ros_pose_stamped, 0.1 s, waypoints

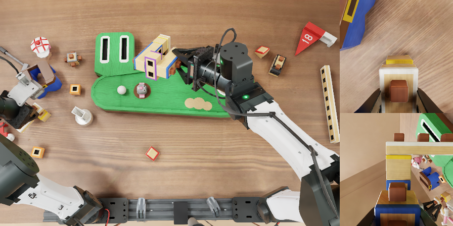R 384 7 227, 57 76 -32, -50 1 -86, 31. L 286 446 69, 18 -17 -97, -61 -79 3, 31. Camera 32 22 907, 28 1 -96, -1 -100 -1
right_pose: {position: {x: 0.3844, y: 0.0073, z: 0.2266}, orientation: {x: -0.700, y: 0.413, z: -0.065, w: 0.579}}
right_gripper: {position: 0.0313}
left_pose: {position: {x: 0.2861, y: 0.4465, z: 0.0688}, orientation: {x: 0.940, y: -0.316, z: 0.114, w: 0.054}}
left_gripper: {position: 0.0310}

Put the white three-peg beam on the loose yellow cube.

right_pose: {position: {x: 0.3847, y: 0.0067, z: 0.2261}, orientation: {x: -0.700, y: 0.411, z: -0.063, w: 0.580}}
right_gripper: {position: 0.0184}
left_pose: {position: {x: 0.2828, y: 0.4474, z: 0.0583}, orientation: {x: 0.939, y: -0.319, z: 0.108, w: 0.063}}
left_gripper: {position: 0.0188}
